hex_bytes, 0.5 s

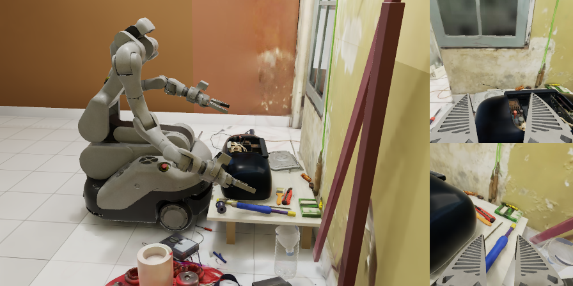R 149 758 1496, 83 51 24, 37 -15 -92, 66. L 69 553 2078, 92 37 -10, -10 0 -99, 119. Camera 1065, 0 34 94, 100 0 0

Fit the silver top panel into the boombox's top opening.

80080080080080080074A66689794F6C17926B5022
